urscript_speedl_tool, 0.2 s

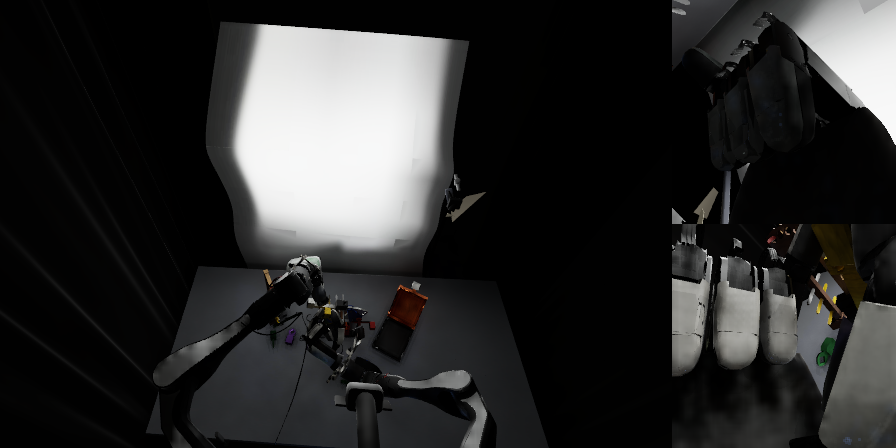R 4 976 536, -4 -2 100, 96 28 4, 18, tips 32 97 74, 33 52 79, 25 75 10, 40 75 -2, 55 74 -17. L -13 892 546, 78 62 -6, -14 26 96, 38, tips 34 -105 71, 35 -42 73, 16 -73 11, 30 -72 -4, 44 -72 -18. Camera 1166, 2 73 68, 100 -3 0

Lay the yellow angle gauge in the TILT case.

speedl(in_tool([0.005, -0.001, 0.001, 0.00, -0.01, 0.01]), a=5) # right
rq_move(234) # right
set_thumb([0.000, 0.000, 0.000]) # right
set_index([0.000, 0.000, 0.000]) # right
set_middle([0.000, 0.000, 0.000]) # right
set_ring([0.000, 0.000, 0.000]) # right
set_little([0.000, 0.000, 0.000]) # right
speedl(in_tool([0.000, 0.000, 0.000, 0.00, 0.00, 0.00]), a=5) # left
rq_move(140) # left
set_thumb([0.000, 0.000, 0.000]) # left
set_index([0.000, 0.000, 0.000]) # left
set_middle([0.000, 0.000, 0.000]) # left
set_ring([0.000, 0.000, 0.000]) # left
set_little([0.000, 0.000, 0.000]) # left
